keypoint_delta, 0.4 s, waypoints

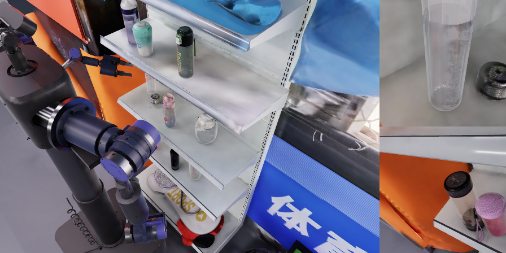R -293 1187 1018, 0 32 95, 92 38 -13, 82. L -363 1044 1396, 95 31 6, 7 -1 -100, 90. Camera 1601, 0 75 67, 100 0 0

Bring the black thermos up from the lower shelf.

R579630501527571487544522460 L502500499500500499501499499
